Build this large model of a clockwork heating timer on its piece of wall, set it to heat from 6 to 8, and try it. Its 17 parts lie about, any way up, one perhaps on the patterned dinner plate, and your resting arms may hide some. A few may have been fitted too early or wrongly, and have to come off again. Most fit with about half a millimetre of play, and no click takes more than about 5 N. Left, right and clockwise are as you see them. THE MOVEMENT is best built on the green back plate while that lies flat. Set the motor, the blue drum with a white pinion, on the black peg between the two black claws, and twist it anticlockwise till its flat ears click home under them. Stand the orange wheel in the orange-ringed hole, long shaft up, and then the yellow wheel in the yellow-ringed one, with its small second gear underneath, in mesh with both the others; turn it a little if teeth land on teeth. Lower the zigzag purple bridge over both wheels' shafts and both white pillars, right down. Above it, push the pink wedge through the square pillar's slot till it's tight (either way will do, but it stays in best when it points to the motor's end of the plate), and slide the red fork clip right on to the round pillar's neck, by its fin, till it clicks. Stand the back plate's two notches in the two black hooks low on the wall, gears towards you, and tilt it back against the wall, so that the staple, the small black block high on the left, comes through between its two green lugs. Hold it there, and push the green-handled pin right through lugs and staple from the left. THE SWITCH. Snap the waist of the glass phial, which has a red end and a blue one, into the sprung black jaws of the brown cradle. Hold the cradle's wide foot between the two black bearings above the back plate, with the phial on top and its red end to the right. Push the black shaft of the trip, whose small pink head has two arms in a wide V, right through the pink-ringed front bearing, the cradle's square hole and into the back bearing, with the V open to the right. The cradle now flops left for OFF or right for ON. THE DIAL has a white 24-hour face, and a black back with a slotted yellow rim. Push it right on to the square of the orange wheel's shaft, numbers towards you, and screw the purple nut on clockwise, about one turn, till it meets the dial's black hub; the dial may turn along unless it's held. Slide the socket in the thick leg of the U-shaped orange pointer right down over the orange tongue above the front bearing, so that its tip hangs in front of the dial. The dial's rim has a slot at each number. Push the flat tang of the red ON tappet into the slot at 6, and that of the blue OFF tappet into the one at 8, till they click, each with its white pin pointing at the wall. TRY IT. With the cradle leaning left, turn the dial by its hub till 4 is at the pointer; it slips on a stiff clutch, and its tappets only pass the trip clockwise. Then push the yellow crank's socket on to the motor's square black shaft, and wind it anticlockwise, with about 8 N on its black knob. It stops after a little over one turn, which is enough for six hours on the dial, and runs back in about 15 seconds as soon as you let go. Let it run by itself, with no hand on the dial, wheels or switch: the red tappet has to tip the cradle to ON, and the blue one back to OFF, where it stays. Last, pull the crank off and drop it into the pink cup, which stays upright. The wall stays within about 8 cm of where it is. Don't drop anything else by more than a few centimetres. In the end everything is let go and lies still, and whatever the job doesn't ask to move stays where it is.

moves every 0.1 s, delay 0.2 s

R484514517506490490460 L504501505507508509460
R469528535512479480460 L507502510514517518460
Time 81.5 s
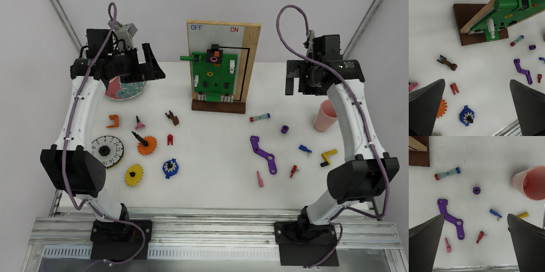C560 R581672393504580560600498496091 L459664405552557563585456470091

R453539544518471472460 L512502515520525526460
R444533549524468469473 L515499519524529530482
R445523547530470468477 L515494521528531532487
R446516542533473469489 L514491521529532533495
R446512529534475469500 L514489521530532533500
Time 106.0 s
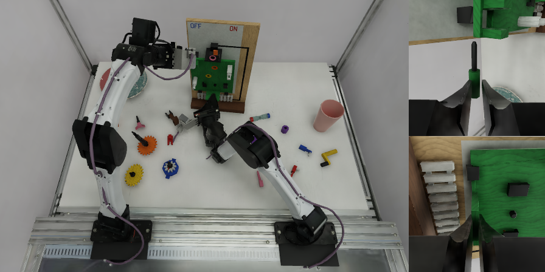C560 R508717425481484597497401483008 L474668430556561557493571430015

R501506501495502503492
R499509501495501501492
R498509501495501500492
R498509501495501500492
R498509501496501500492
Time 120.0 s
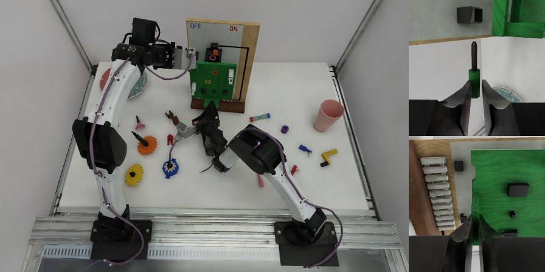C560 R507713412478490597500401490008 L474669430556561557493571430015

R500511501497500498492
R500509501
R500508501
R500506501
R500504501
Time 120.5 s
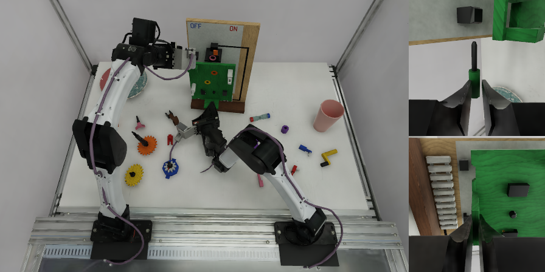C560 R507714412478493597498400492008 L474669430556561557493571430015

R500503500
R500503500
R500503500
R500503500
R500502500
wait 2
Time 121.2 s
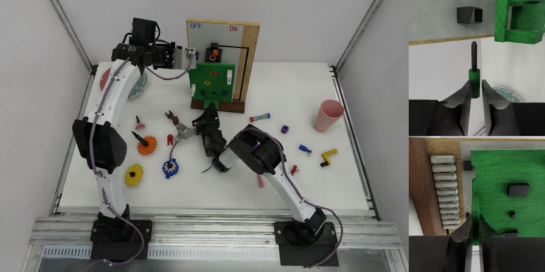C560 R507716412478494597498400493008 L474669430556561557493571430015

R500498501
R500498501
R500498501 L484513508495492496490
R500498501 L469526516489485493490
R500498500 L456540520484478490490
R500498501 L447551522480474488490
R500484481499498501492 L450556517479473488490
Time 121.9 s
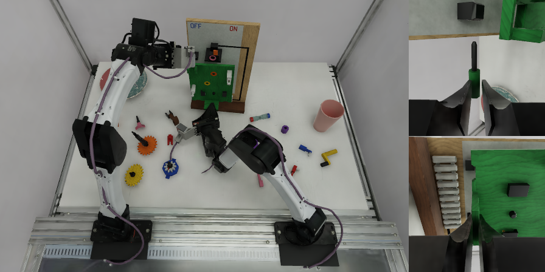C560 R507716412478494597498400494008 L472671431554562557499568427015

R501471462497497501492 L458557511478474488490
R499463445494495501492 L468562503477476489490
R492447438494493505492 L472566499476477491490
R476445444492491508492 L473570492475477492490
R468459450487490508492 L472570488474476494490
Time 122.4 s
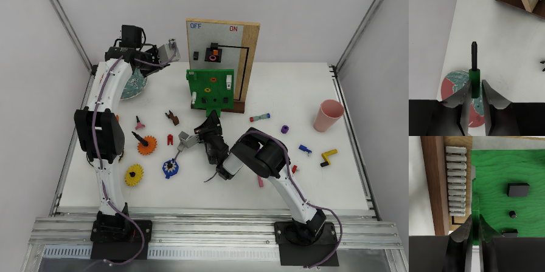C560 R506713400473502596494400501008 L456694436545571553532543415015

R460480452479490504492 L470570483474476495490
R456497450473489500492 L470568481474475496490
R460499444470489497492 L471568475473475496490
R466492439470490497492 L471567472473475497490
R484492438469492496492 L478548476480481498490
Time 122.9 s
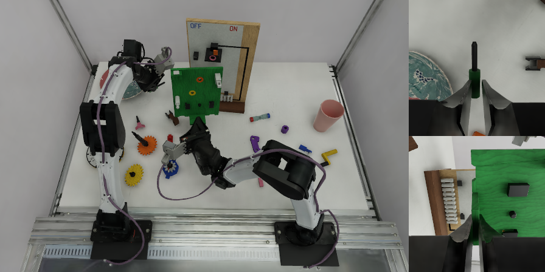C560 R491700383459513590504401516008 L449715433540581543553517417015

R497494439468494495492 L484529482486487500490
R512515452465496492492 L489512489492492501490
R522535463461496488492 L492504493496495502490
R534557473455498487492 L492504494496496502490
R542570477450499486492 L492504494496497502490
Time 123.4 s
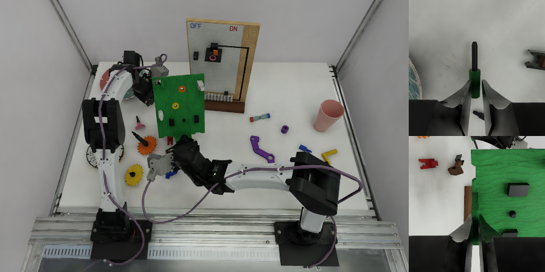C560 R482696363450542575500413549008 L445729428536587534567501426015

R553567475445504488492 L493504494497498502490
R556559469443508490492 L494503496498498501490
R554546454440512492492 L495502498
R553539442437514493492 L496502498
R539527449452510494492 L499502498
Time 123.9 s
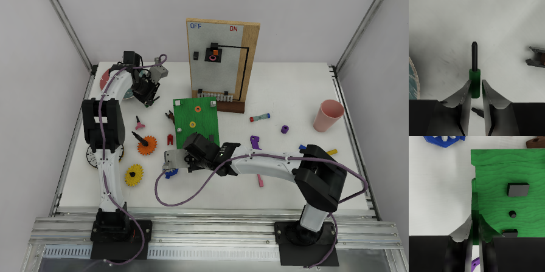C560 R499720356460585535497461592008 L443729427534588533569501428015

R527517460467506494492 L501501498
R515508471482502495492 L502500499
R508502480489499497492
R507501486493499497492 L502498501
R507500488494499497492 L501498501
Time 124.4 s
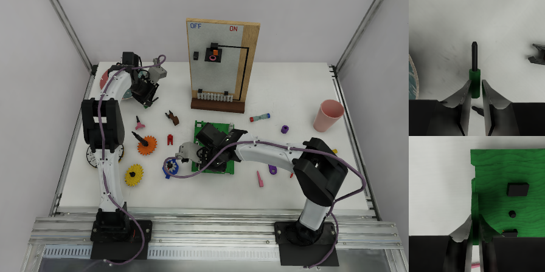C560 R507726348464593506507496600008 L442730426533588532569500428015

R508501490495499497492 L501498501
R507501492497499497492 L501498501
R505501495 L501498501
R503500498 L501498502
L501498502
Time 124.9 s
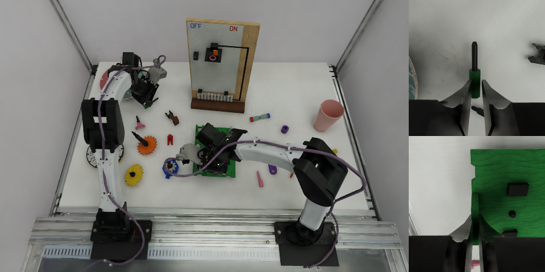C560 R508726345466594501506501600008 L442730426533589532569500428015

L501498502
L501498502
L501498502
L500498502
L500498502
L500498502
L501498501
L501498501
L501498502
L500498501
L500498501
L500498501
L501498501
L501498501
R500502500 L501501501
R500505500501501500492 L500504501
R500506500 L500504501
R502509499 L500507500
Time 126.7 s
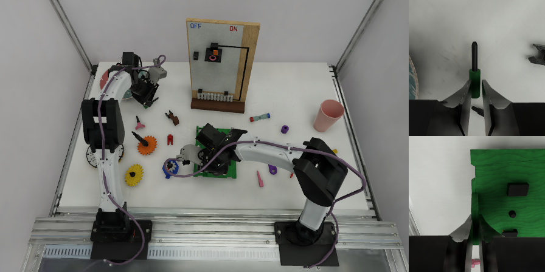C560 R509726344466594501506502600008 L442730426533588533569500428015

R504512499501501498492 L501510498
R506513498500501497492 L500511497
R506514498501501497492 L501513496
R506515498501502497492 L500514497
R506515498500502497492 L501513497
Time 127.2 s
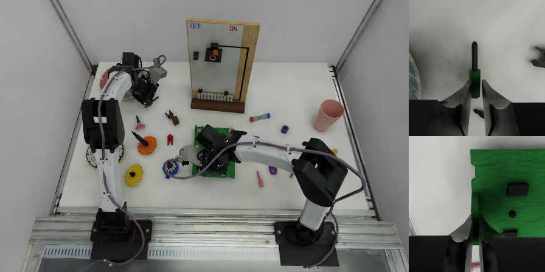C560 R508727345465594502505499600008 L442731427534588534569502428015

R506516499500502496492 L500515496
R505516500500502497492 L500517496497501500490
R506516499500502497492 L500517495497501500490
R506516498499502496492 L500516495497501500490
R507515497499502496492 L501516495496500500490
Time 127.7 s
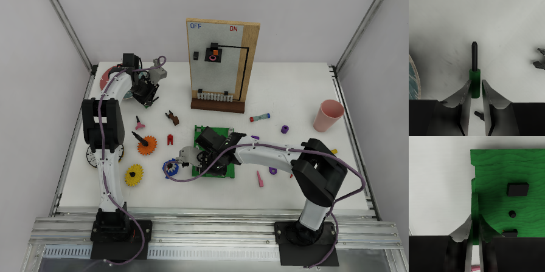C560 R508729345465593504505497600008 L442732428534587535569502428015

R506513498498502496492 L501515494496500500490
R506514498498502496492 L501515494496500500490
R507514497498502496492 L500515494496500500490
R506513497498502496492 L500515495496500500490
R506509498499502497492 L500513495497500500490
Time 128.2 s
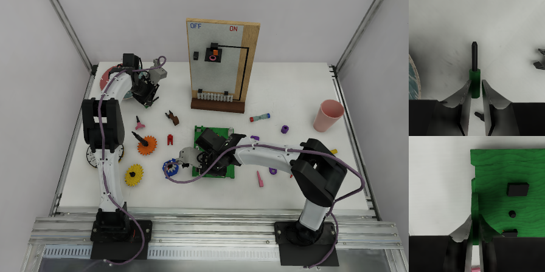C560 R508730345466594505506497600008 L442732428534587535569502428015

R504505498 L500509496
R504505498 L500503498
R504505498
R504504498
R504504498
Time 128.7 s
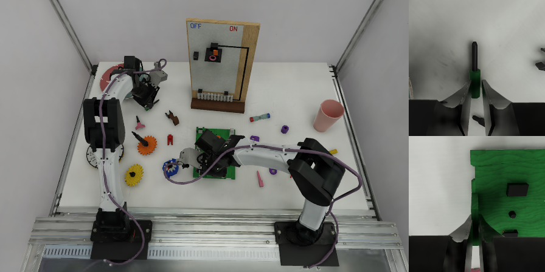C560 R508731345466594505507497600008 L442735427534588533569501428015

R504504498
R504504498
R504504498
R500500500500500500492 L500500500
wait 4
L500499500
R500500500500500500518 L500499500500500500516
R500500500500500500518 L500498500500500500516
R500500500500500500517 L500499500500500500515
R497496500
R494492500500499503500 L500498500
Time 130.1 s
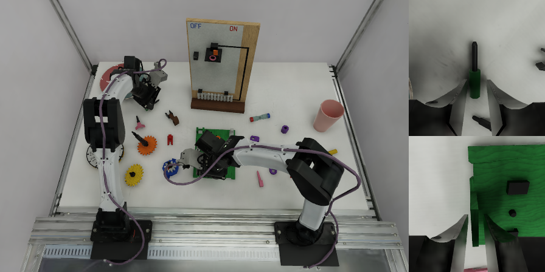C560 R509733345469595506508496600025 L442735427534588533569500428029

R494492500500499503500 L500497500
R495492500500499503500 L500498500
R495492500500499503500 L500498500
R495493500500499503500 L500498500
R495493500500499503500 L500498500
R495493500 L500498500
R496493501 L500498500
R496493502 L500498500
R497495501 L500498500
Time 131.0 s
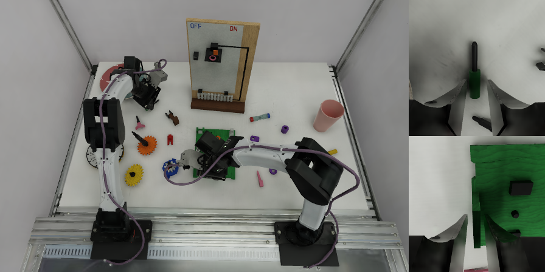C560 R509733345469595505507497600025 L442735427534588533569500428029

R499498501 L500498500
L500498500
R502502499 L500498500
R502502499 L500498500
R501502499 L500498501
R501502500 L500498501
R502502500 L500498501
R501502500 L500498501
R501502500 L500498501
R501502500 L500498501
L500498501
L500498501
L500498501
R506489499 L495486496
R510477498 L490475491
R506469499502507500540 L490456482502496500500
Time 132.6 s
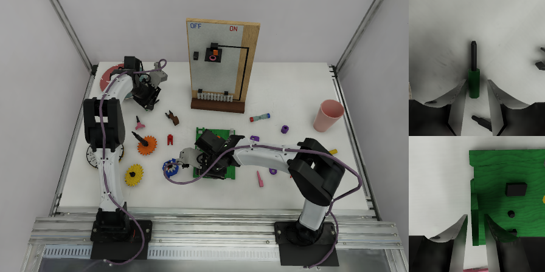C560 R508731345467594506507496600025 L442735426534588532569500428029

R498464502505514501540 L490437475504493501500
R481469505509528505540 L493423462506486500500
R469478504511539506515 L496419453507480501500
R457487504512547511510 L497429442507476500500
R445490510514551516500 L496440439507473500500
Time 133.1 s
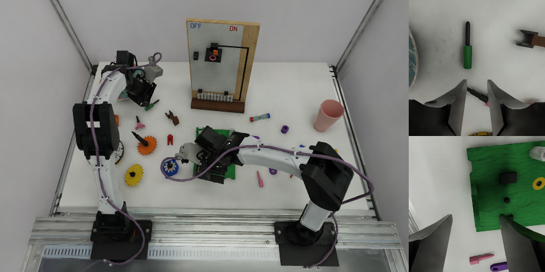C560 R506722343467593514522493597077 L441715416532587539575502434029

R434498516515554521500 L498454437507472498500
R429505519514555524500 L499462439508472497500
R430510519513550527500 L497472441510472495500
R433510520512546529500 L495477443511471495500
R448512529511535524500 L493486445512471493500
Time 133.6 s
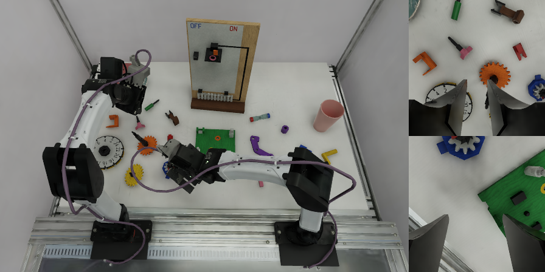C560 R487722341466585540564489576078 L440695392522582553590504456029

R459515536509525519500 L493492448513471492500
R475510533507517513500 L493498469510478494500
R485503525506511509500 L495501490506485497500
R492496521506509506500 L496502508503490499500
R493493519506508505500 L497507511501493500500
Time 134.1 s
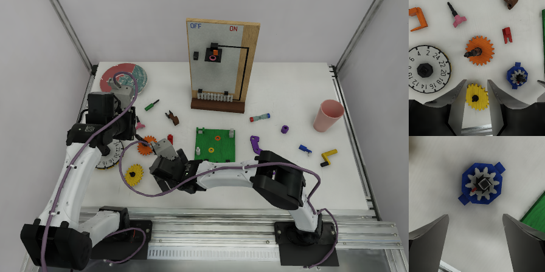C560 R471730345465576555583498555078 L439688368513572568598499482029

R495495518506507504500 L497507509501495501500
R496497517505507504500 L497503508502497502500
R498499514504506503500 L498502507502498502500
R500501510503504501500 L498501506
R500501505 L499502503
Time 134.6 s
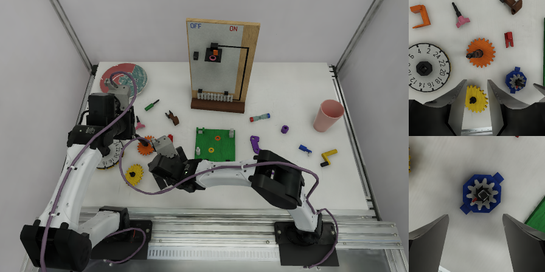C560 R470728348464573559586501551078 L439689369509572569599499488029

L499502501
hold
hold
hold
R500501498
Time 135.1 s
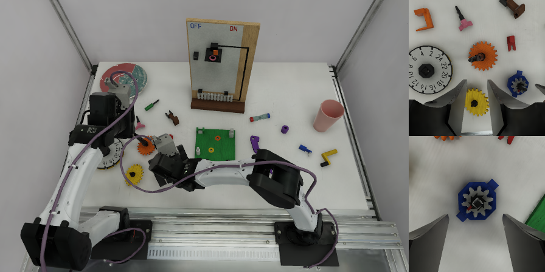C560 R470728350466571562587500549078 L438690371508571570599500489029

R500500498
R500501498
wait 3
R498506504
R497511508
R495514511
R496514512
R497509510
R495505508
R493503506
R492504506499498502500
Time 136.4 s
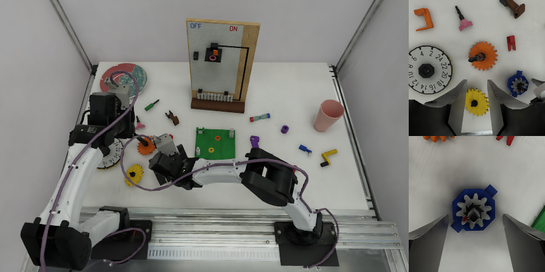C560 R469733353468572562588499547078 L438690371508571570599500489029

R494507507
R495508507
R496506505
R496503503
R496500501
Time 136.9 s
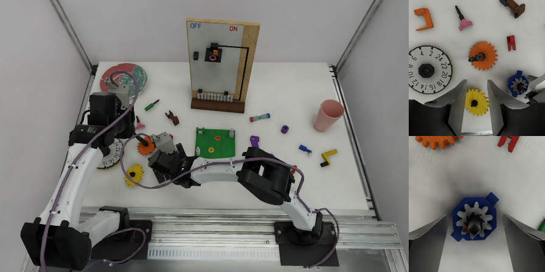C560 R468735356467571562588499547078 L438690371507571570599500489029

R496499500
R497500500
hold
hold
hold
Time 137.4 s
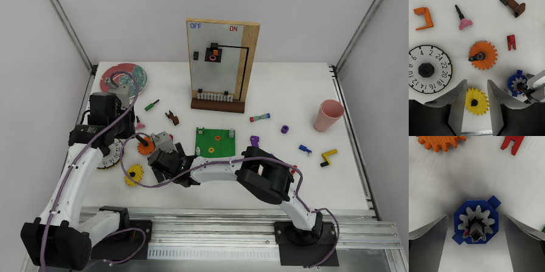C560 R467735356465571561587501549078 L438690370507572569599500489029

hold
hold
hold
R501500500500501500460
R501501500500501500460
R501500500500501500460
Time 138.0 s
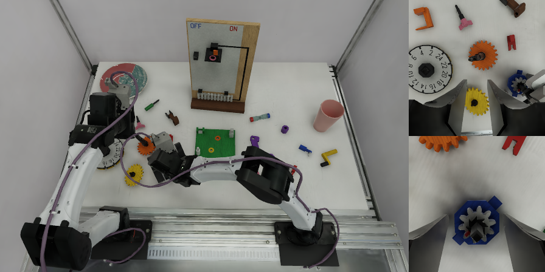C560 R467736356465571561587501549073 L438690370507572569599500489029

R501500500500500500460
R501500500500500500460
R501500500500500500460
hold
hold
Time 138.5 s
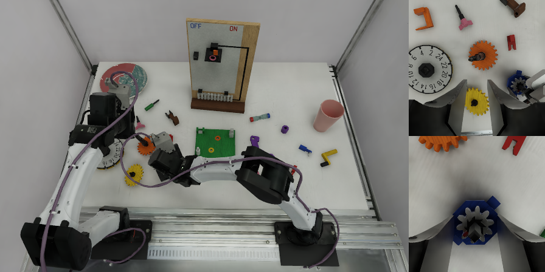C560 R467736356465571561587501549058 L438690370507572569599500489029

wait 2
R502488500
R503475501500499499490
R520464507496488494490
R537453514493476489490
R556441517491463489490
R566436515491453490490
R570440500493445494490
R568448486494440498490
